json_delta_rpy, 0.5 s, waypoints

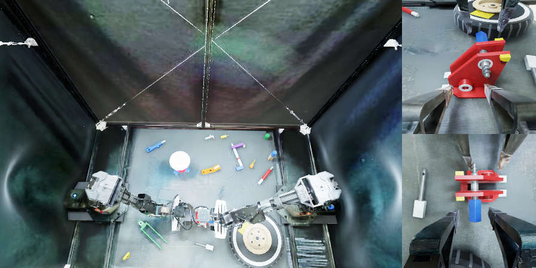R -94 -39 88, 1 42 -91, 100 -5 -2, 38. L -67 37 34, -5 -89 -46, -100 6 0, 42. Camera -213 27 1238, 44 -1 -90, 1 -100 2

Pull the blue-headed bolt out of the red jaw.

{"right": {"position": {"x": 1.2, "y": -1.3, "z": -22.0}, "rotation": {"roll": -1.4, "pitch": -0.5, "yaw": -0.5}, "grip": 0.57}, "left": {"position": {"x": 2.7, "y": -7.6, "z": -11.2}, "rotation": {"roll": 1.0, "pitch": -0.5, "yaw": 0.0}}}
